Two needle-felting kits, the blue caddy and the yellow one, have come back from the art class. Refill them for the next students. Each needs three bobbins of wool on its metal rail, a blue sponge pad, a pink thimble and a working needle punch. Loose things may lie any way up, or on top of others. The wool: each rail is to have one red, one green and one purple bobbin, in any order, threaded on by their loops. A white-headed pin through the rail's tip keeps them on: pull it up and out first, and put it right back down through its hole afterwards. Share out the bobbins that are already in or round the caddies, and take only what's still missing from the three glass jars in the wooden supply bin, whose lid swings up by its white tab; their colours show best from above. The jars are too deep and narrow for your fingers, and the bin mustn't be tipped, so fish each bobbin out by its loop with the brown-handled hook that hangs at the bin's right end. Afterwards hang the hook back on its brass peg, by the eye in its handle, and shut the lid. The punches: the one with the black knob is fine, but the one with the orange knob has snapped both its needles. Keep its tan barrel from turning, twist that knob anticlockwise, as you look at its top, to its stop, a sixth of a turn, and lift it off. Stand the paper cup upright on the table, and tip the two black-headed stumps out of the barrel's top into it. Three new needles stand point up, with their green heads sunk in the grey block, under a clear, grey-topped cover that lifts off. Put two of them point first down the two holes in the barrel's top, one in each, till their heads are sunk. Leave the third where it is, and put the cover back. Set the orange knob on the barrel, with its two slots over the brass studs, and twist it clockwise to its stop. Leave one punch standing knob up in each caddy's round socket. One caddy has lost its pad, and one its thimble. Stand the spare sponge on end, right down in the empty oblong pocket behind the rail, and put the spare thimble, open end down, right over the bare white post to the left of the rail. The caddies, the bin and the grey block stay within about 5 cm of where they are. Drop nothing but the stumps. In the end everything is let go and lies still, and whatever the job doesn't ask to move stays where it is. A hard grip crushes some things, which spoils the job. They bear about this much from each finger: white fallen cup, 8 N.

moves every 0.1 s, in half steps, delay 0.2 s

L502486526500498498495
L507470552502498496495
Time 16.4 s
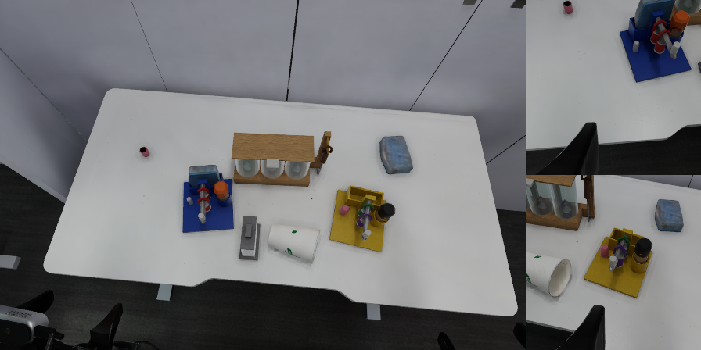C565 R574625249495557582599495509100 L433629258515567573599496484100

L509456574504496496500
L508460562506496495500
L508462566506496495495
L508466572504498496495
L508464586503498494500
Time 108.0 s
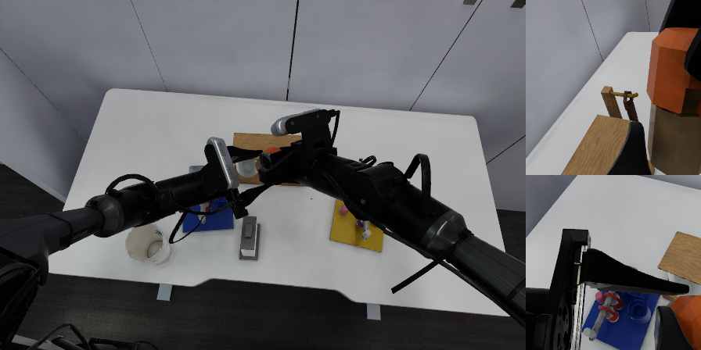C565 R502630321447564556584530545035 L499640318586529541536522409056

L501498506
hold
hold
hold
hold
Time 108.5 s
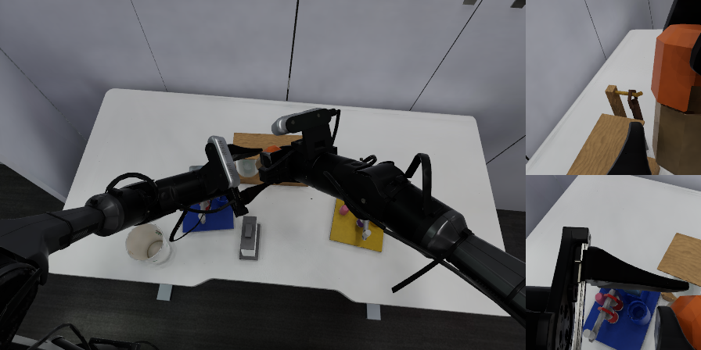C565 R502630321447564556584530545035 L499640319586530542536523410056

L500500500500498500460
L500500500500498500460
L500500500500500500460
L503500492500504500471
L503500492500504500471
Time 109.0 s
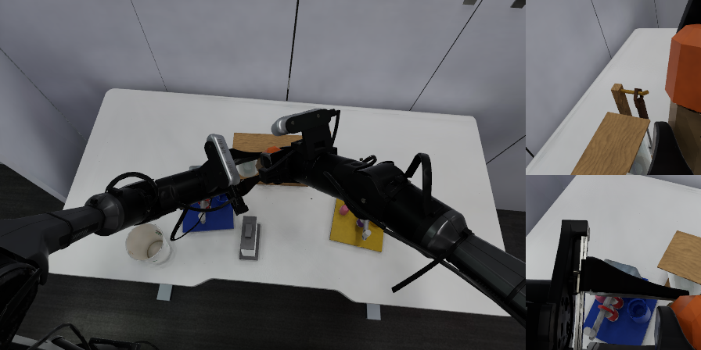C565 R502630321447564556584530545035 L499639320585530544538524411030

L503500492500504500471
L503500492
L503500492
L503500492
L503500494
L503500494
L503500494
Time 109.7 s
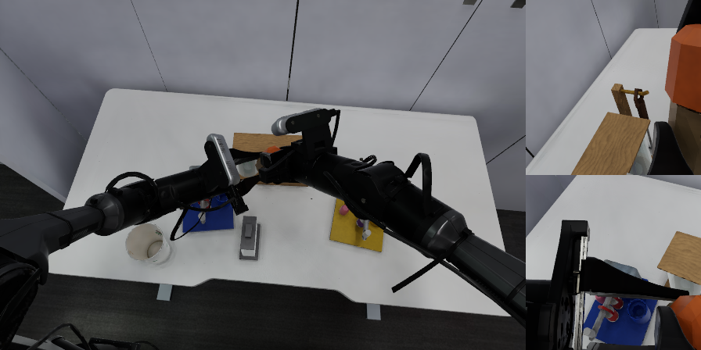C565 R502630321447564556584530545035 L499639320585530544538524411030

L503500494
L503500494
L503500494
L503500494
L504500496
L504500496
L502500496
L504500496
L504500496
L504500496
L504500496
L504500496
L504500496
L504500496
L504500496
L502500496
L502500496
R502500500506486497490 L502500496
R502500500512472495490 L502500496
R502500500516462495490 L502500496
R502502498517458492490 L502500496
R500500498518456494490 L502500496
R500500498518456494490 L502500496
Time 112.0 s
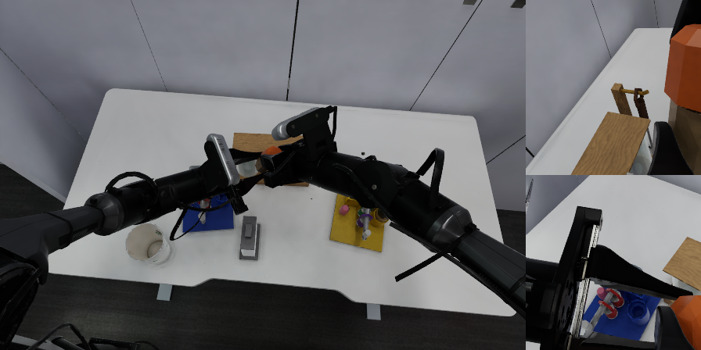C565 R502630321441562552577524559035 L499639320585530544538524410030

R500500498518454494490 L502500496
R500500498516454495490 L502500496
R502500498516454495490
R502500498516454495490
R502498498516454495490
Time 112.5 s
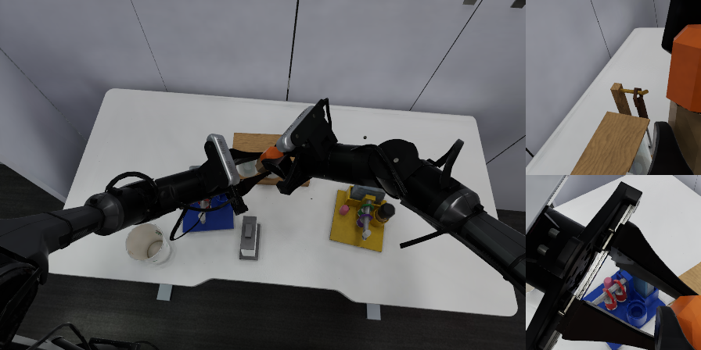C565 R501630321429558539555511583035 L499640320585530543538524410030

R504500498516454497490
R504500498516456497490 L502498498
R506500497516456495490 L502498498
R506498497514462495490 L502498498
R506498497512466497490 L502498498
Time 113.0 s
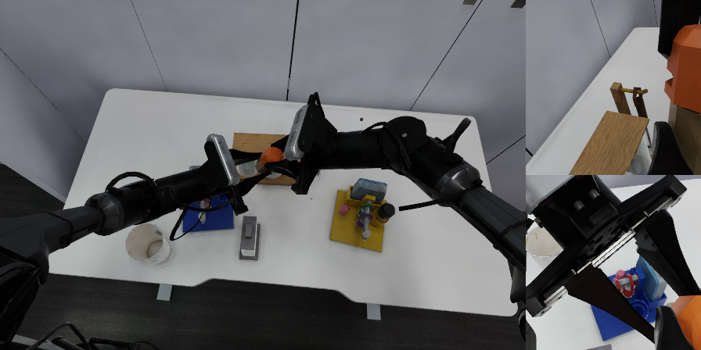C565 R501630320421558523527499596035 L499640320585530543538523410030

R508500497510472497490 L502498498
R508500497508472499490 L502498498
R508498499504482500490 L502496498
R508498499502488500490 L502498498
R510498497504490500490 L504498496
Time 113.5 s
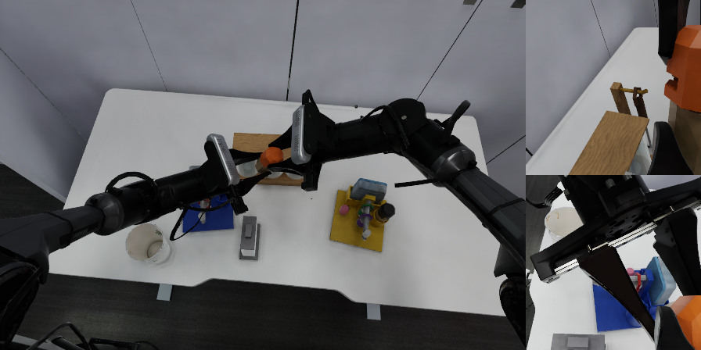C565 R501630320419558511507491599035 L499640320585530544538523410030

R510500497504492500490 L504498496
R510500495504492500490 L504498496
R510500495504492500490 L504498496
R510500497504492500490 L504498496
R510500497504492500490 L504498496
R508500495502496500490 L504498496
R506500495500502500490 L504498496
R510496495 L504498496
R512494497 L502498496
R512488497
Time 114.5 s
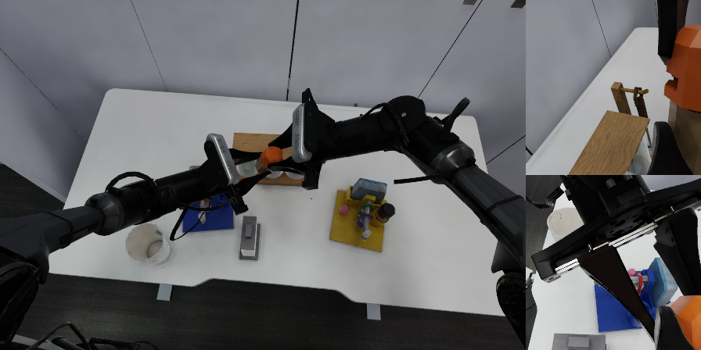C565 R501630320419558510507491599035 L499640320585530544538522410030

R514484497
R514482497
R516478497
R518474496
R518470496
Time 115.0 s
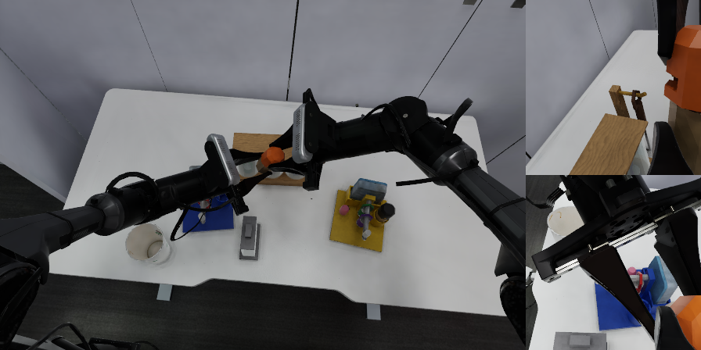C565 R501629320420559511507492599035 L499639320585529543538523410030

R520468496 L496504502
R520464498 L496506502
R520462498 L494506505
R520464500 L492508505
R518466500 L490510505498496504490
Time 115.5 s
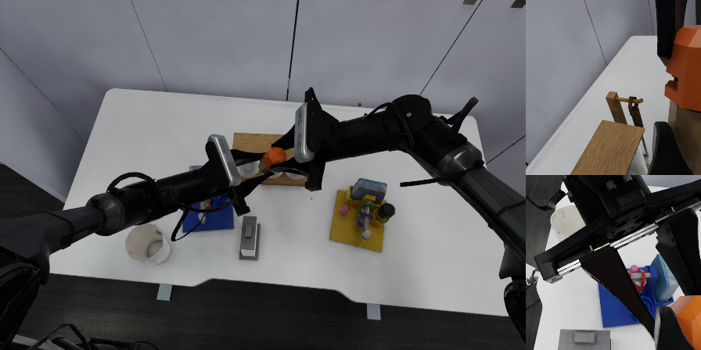C565 R502628319420560510507493599035 L500638319587527542537523410030

R516470501504498504490 L488512505499496506490
R516470503504498504490 L489512507499496506490
R514470503504498504490 L489514507499494506490
R514470503504498504490 L489514507499494506490
R514472501504498504490 L487514507499496506490
R514472501504498504490 L486516505499496506490
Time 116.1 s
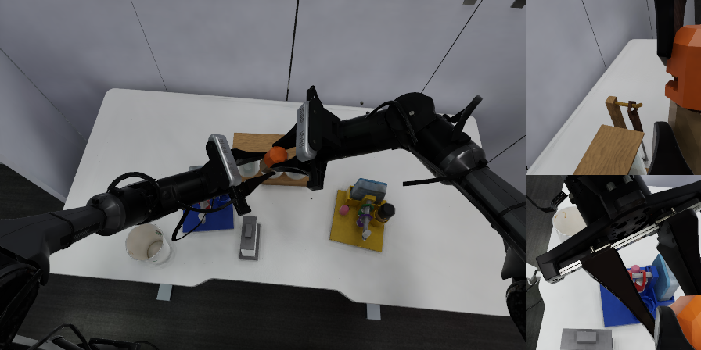C565 R503627319420560510507494600035 L501637319587526542537523410030

R514472501 L486516505497496506490
R514472503 L486516505495494511490
R514472501504498504490 L484516505493492513490
R514472503504498504490 L484516505493492513490
R514474503504500504490 L485518507495494512490
R514474505504500504490 L487518507495494511490
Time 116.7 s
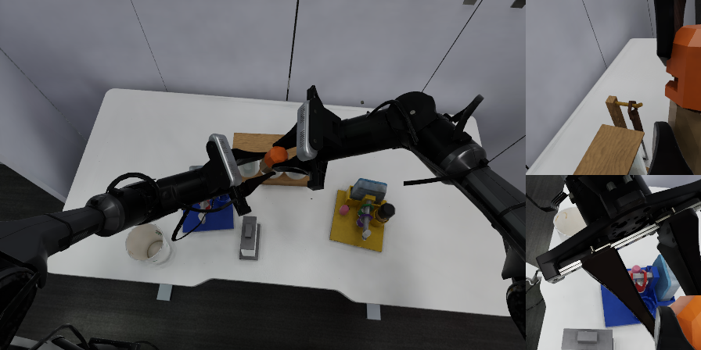C565 R503627319420560509507494600035 L501637319587527542537523410030

R514474505506500503490 L487518509495494509490
R514476505506498503490 L487518507495494509490
R514476505506498503490 L487518507497494508490
R514476505506498503490 L485518507497494508490
R512476503506498503490 L487518507497494508490
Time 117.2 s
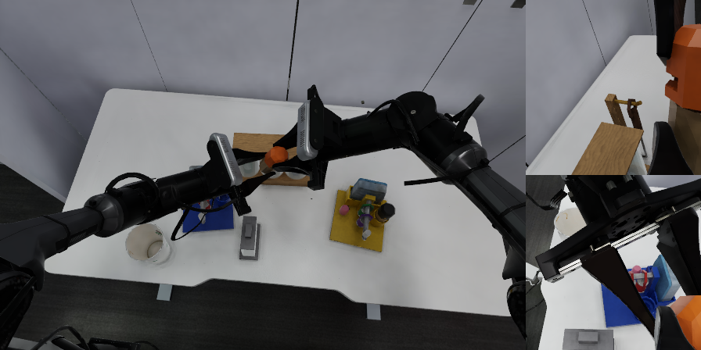C565 R503627319420560509507494600035 L501637318586528542536523410030

R514476503506498503490 L487518507495494509490
R514476505506498503490 L487518507495494509490
R512476503504502504490 L487518507495494509490
R510476503502504504490 L485518507497494508490
R514472503502504504490 L485518507497494508490
R516470505504504504490 L485520509497494508490
R518466504504504504490 L485520509497494508490
R520462502502504504490 L485520509495494509490
R520462502502504504490 L485522509495492509490
R520458502503504506490 L483524510495492509490
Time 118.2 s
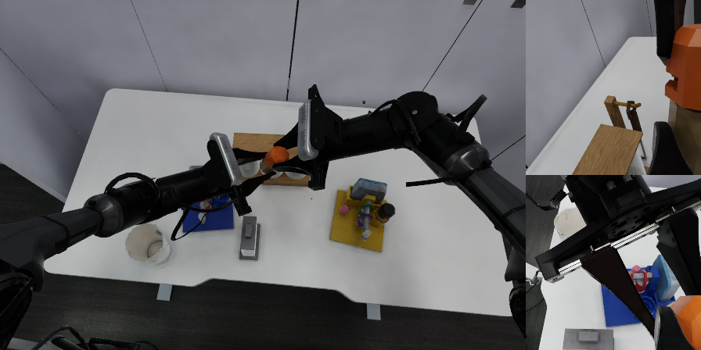C565 R503626318420560510508494600035 L501636318587528541536523410030

R522454502503502506490 L481526510495492511490
R522452502503502506490 L481526512495492511490
R522448502505502506490 L481528512495492511490
R522448504505502506490 L479528512495492511490
R522450504505502506490 L479528512495490511490
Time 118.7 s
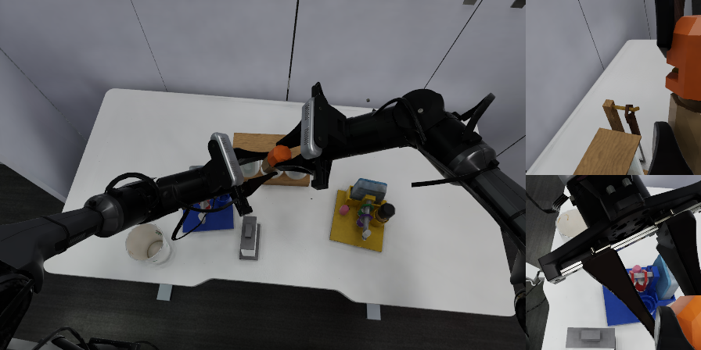C565 R504624318420560510508495600035 L502636318587527541535523409030

R516462501 L479524514495490511490
R502486478492494503490 L478512528495486507490
R495496468490492501490 L477508534496484504490
R493498466488490501490 L477506534496484502490
R493498466488490503490 L477504534496484502490
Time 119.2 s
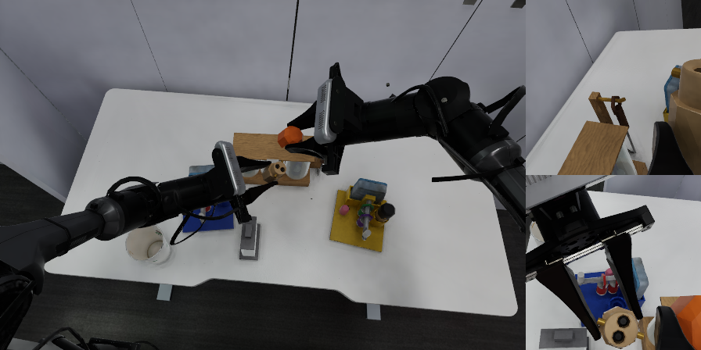C565 R508618323420558519514487598035 L502639315587531537531524408030

R493498466488490503490 L477504534496484502490
R493498465488490503490 L477504534496484502490
R491498465488490503490 L477504534496484502490
R491498465488490503490 L477504536496484502490
R491498465488490503490 L477504536496484500490
R493498466488490503490 L479502532496484500490
R493498466488490503490 L481502532496486500490
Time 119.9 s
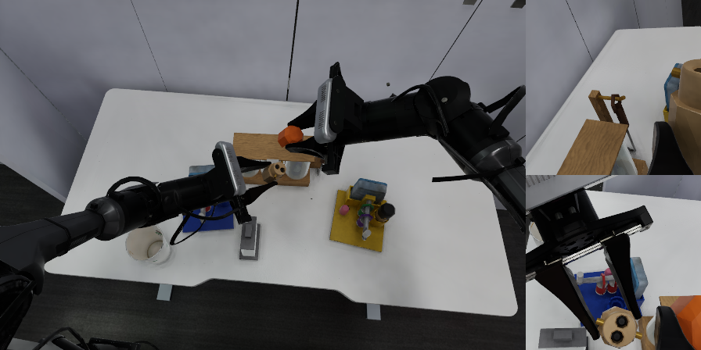C565 R508617323421558519514487598035 L502639315587532538531525408030

R493500468490490501490 L481502530496486500490
R493500468490490501490 L479502530496486500490
R493498468490490503490 L481502530496486500490
R493498470490492503490 L481502530496486500490
R493500470490490501490 L481502530496486500490
R493500470490490501490 L479502530496486500490
R493500470490492501490 L479502530496486500490
R493500470490490501490 L484500526498488500490
R495500470490490501490 L488500521498490500490
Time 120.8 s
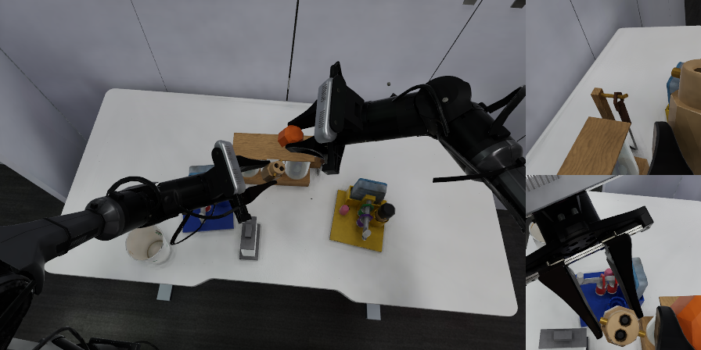C565 R508617323421558519514487598035 L501639316586532539532524408030

R495500470490490501490 L488500521498492500490
R495500470490490501490 L488500519498492500490
R493500470490490501490 L488500519498492500490
R493500470490490501490 L490500519498492500490
R493500470490490501490 L475544516479480516490
R495500472490490501490 L461586516463466531490
R508536475484516499490 L441616509450452545490
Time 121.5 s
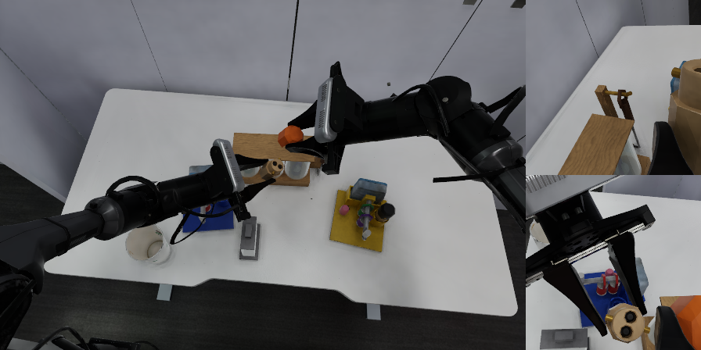C565 R508617323421558519514488598035 L501640316585533540534523409030

R521570484477544494490 L427626497446448549490
R532600495473566492490 L410618486448442549490
R536608503473574490490 L400608477452440551490
R541616504475574490490 L387594468459438552490
R541622504475574490490 L376580461463436554490
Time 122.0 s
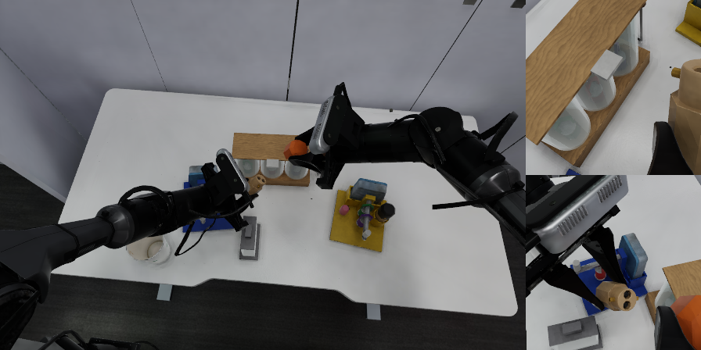C565 R512628321429563531538497593035 L490661315557569544554509416030

R540632502477570490490 L365562452469434555490
R538638503477568492490 L361546446473434557490
R536648501477560492490 L356524441481434558490
R534652497479556492490 L354506439487436559490
R530650495479552492490 L356484435495438561490
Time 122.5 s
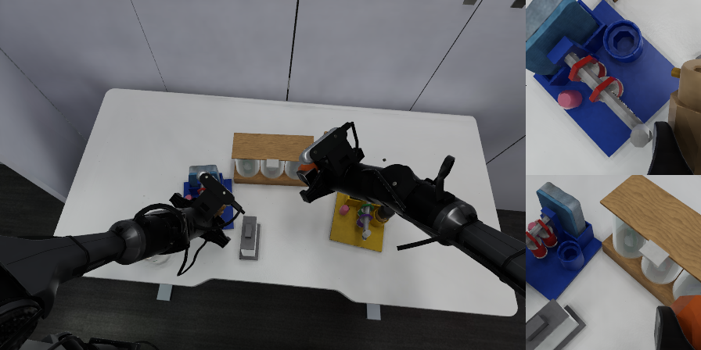C565 R521652324456573552579504561035 L467676305509592539578518440030

R528648493481550492490 L355466433502440564490
R527648491481550494490 L358464435508440568490
R527646490481548494490 L358466435514440569490
R525642492482548496490 L367506448524448568490
R522638496484548495490 L376542459532458567490
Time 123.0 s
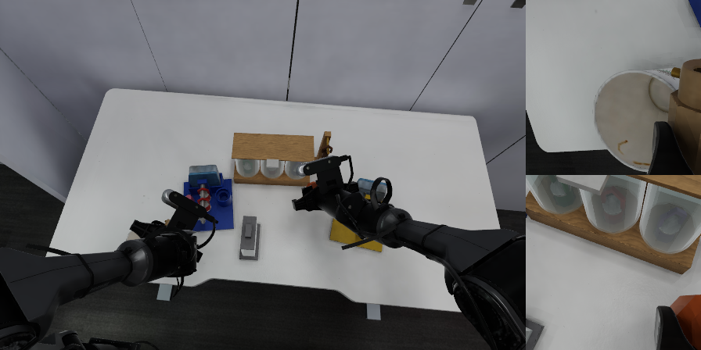C565 R528682325482581556596502528035 L442673292459586531581550471030

R514620497488536497490 L416536480526476548490
R507602493490522499490 L453510494518488526490
R501572492494510501490 L476490502509494513490
R495552492 L482486504505496512490
R493530493 L482484502505496510490
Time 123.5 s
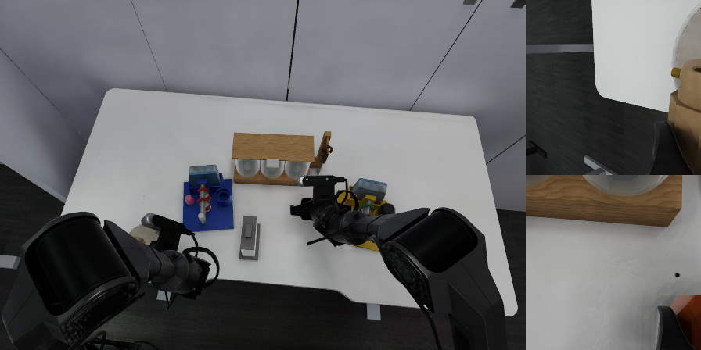C565 R533706325500586551600499501035 L427680286430565529567574493030

R491516493 L482484502505496510490
R491510491 L482484502505496510490
R493510491 L484484503505496510490
R493510489 L484484501505496510490
R493510489 L484484501505496510490
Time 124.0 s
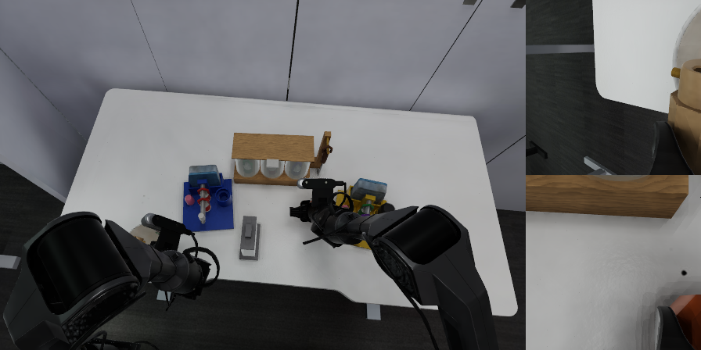C565 R533710325501586552600500499035 L427680286430565529566574494030

R493510489 L484484501505496510490
R493510489 L484484501505496510490
R493510489 L484484501505496510490
R493510489 L486488501505496508490
R495508490 L490492501503498506490
R497506492 L494498501
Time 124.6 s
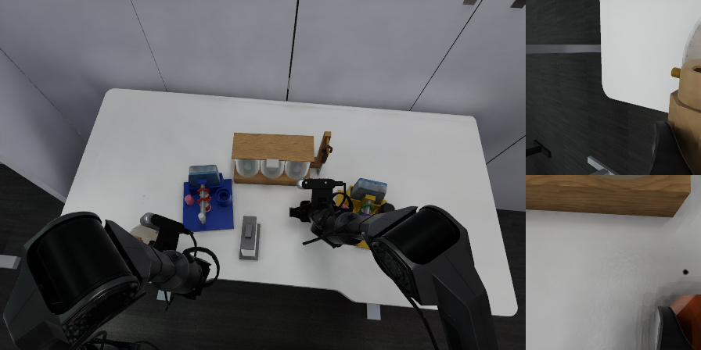C565 R533710325501586552600499499035 L426679286428563530565576495030

R497506492 L496498500
R497506492 L496500500
R497506492
R497504492
R497506492
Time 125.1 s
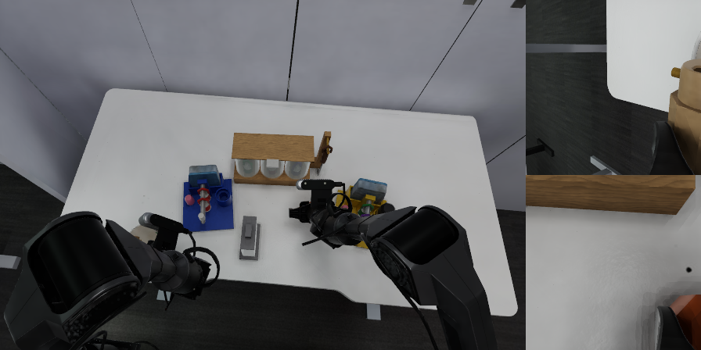C565 R533710325501586552600499500035 L425679286427562530563577496030

R497506492
R497506492
R497504494
R497504494
R497506492
R497504494
R497504492
R497504492
R497504494
R497504494
R497504492498498500523 L496500500488508503490
R497504492498498500523 L492500501477518508490
R497504494498498500519 L492498503469526513490
R499506494 L492498501465528513490
R500480482 L492498503463530513490
R499456472 L490498503463530513490
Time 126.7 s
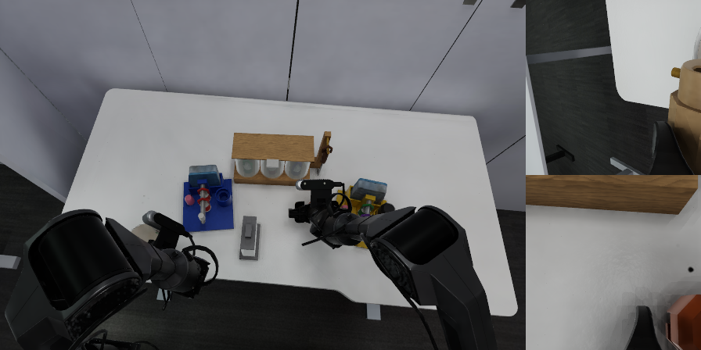C565 R533710325500586552600499500056 L424678286426561530558579482030

R501436464 L492498505463530513490
R501432462 L494498505465528511490
R501454468 L496498504475520508490
R502480476 L497498506475522508490
R503498484494498501500 L499498508473524509490
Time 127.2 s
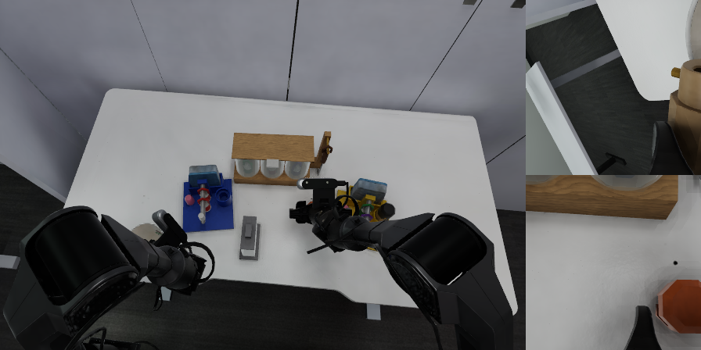C565 R532700321500585553600500500056 L422678287426561529544576453030

R503502486494498501500 L497494510467528511490
R501502488 L499492510465530511490
R501502488 L499490512465530511490
R501502488 L499488514465530511490
R499502488 L499488514465530513490
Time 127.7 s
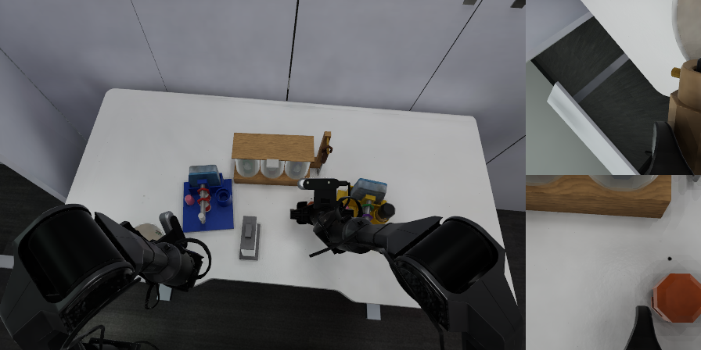C565 R532698320501585552600499500056 L421678288426561528528567431030

R499502488 L501488516465530513490
R501504488 L504488518465530511490
R499504488 L506488520465530511490
R499502488 L506490520465532511490
R499502488 L508490521465532511490
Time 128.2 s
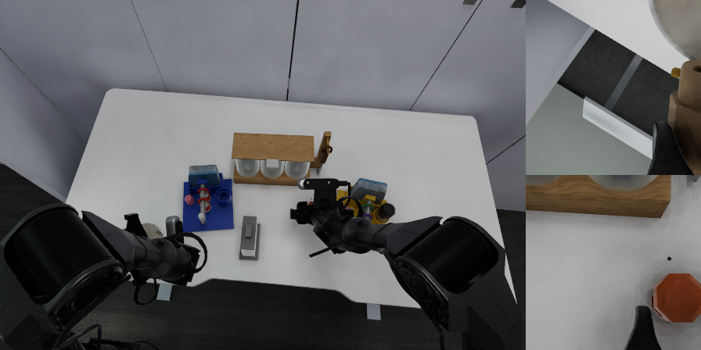C565 R533698320501585552600499499056 L419676290425561528507548413030

R499504488 L508490521467530511490
R499504488 L508492521467530511490
R499502488 L508492521467530511490
R499502488 L510492521465532511490
R499504488 L510492521465532511490
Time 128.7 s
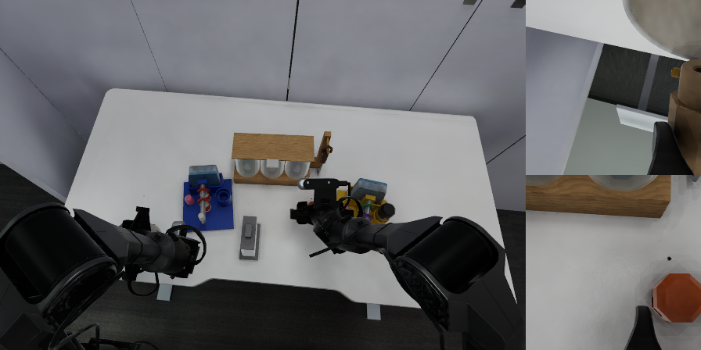C565 R533698320501585552600499499056 L420675293426561528485525404030

R499504488 L510494521465532513490
R499502488 L510494517477522508490
R499502488 L507496511488512503490
R499504488 L505498508
R499502488 L505498506
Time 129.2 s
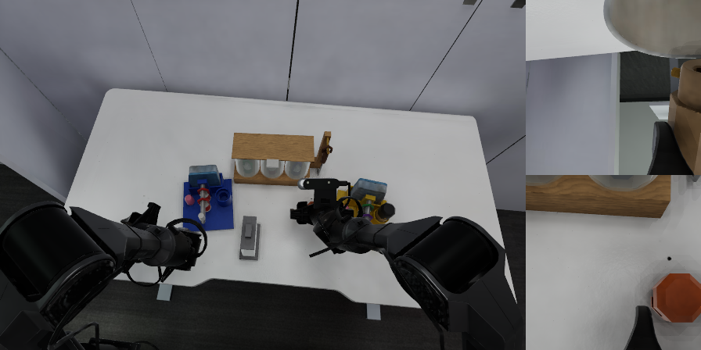C565 R533698320501585552600499499056 L421674296426561528466502406030

R499502488 L505498506
R499504488 L505498506
R499504488 L504498504
R499502488 L504498504
R499502488 L505498506
R499504488 L504498504
R499504488 L504498504
R499502488 L507498505
R499502488 L505498506
R499504488 L504498504
R499504488 L504498504
R499502488 L504498504
R499502488 L504498504
R499502488 L504498504
R499502488 L504498504
R499504488 L504498504
R499504490 L504498504
R501502492
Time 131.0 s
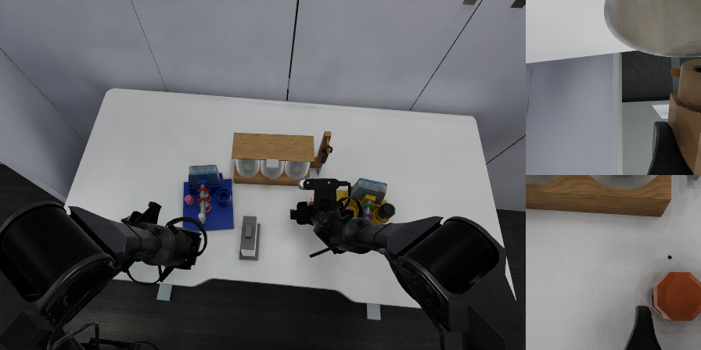C565 R532698320501585552600499500056 L421674297426561528465501406030

R501502492
R501502492
R501502492
R501504492
R499502494
R499502494
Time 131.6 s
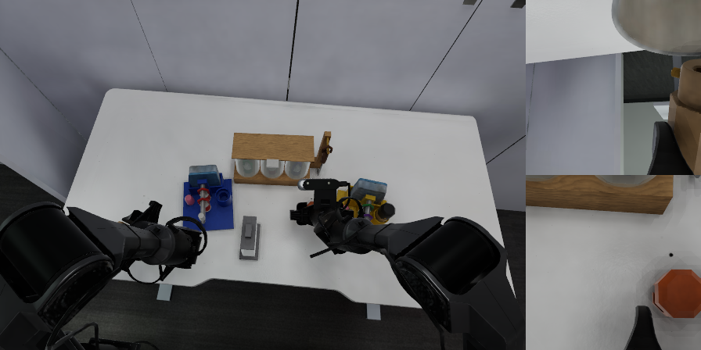C565 R532698319500586551600500500056 L421674297426561529465502406030

R500502496
R502502496
R502502496
R458486502499480508500 L504468502517486490490
R414468508501460516500 L511434505533474483490
R382450507502442520500 L527400512537474470490
R366438502502434520500 L540382516533480465490
R391446492501442512500 L558388519530488451490
R420458485501452506500 L572398520531494441490
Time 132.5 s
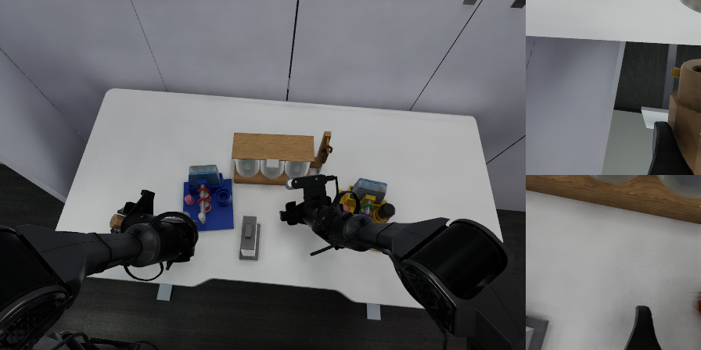C565 R521694320483585549598507521056 L424662299431565531477521405030

R444468479500454500500 L582426523536494432490
R452468476499454494500 L591450530540496428490
R443464469499440490500 L600470537541496424490
R436460462499430486500 L606478541543496422490
R438464453498422482500 L614472536541496418490
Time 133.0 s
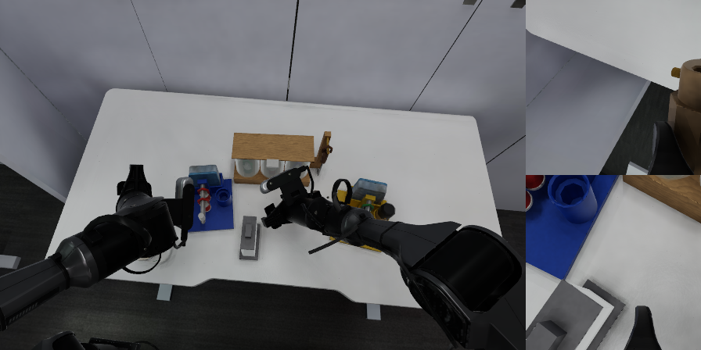C565 R506687317465585540584510553056 L437645304458579545499549413030

R443472449498420480500 L615466530537498416490
R455480450500420480500 L616454520530500415490
R465486449500418478500 L616446514526502413490
R479494448500418476500 L617434501522504412490
R487498449500418474500 L616426494518506410490
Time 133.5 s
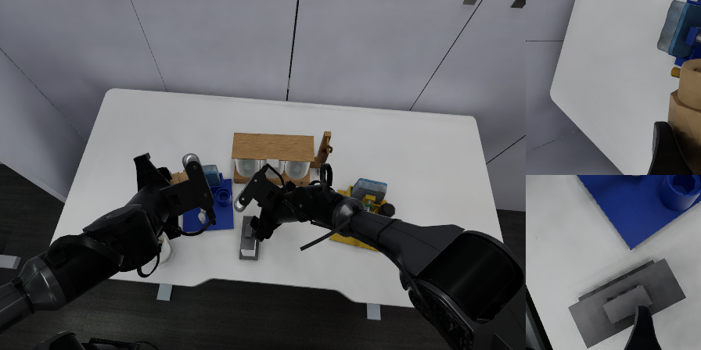C565 R495680309459589518547504588056 L457638310499577564536561429030

R497502464500444482500 L613416482512510409490
R500504478499470490500 L608408474510512409490
R499506492500488496500 L603400463504516407490
R498504496 L598396451500518408490
R498504498 L591388440496524410490
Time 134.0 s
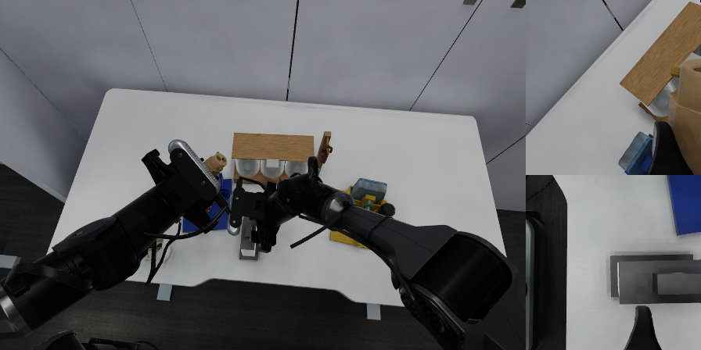C565 R493679302465594503510500600056 L476623309540557572566537434030

R498504498 L582384430492528410490
R498504498 L571380419488532413490
R498504498 L562378410484538413490
R498504498 L551380397483544419490
R498504498 L542382390481548423490
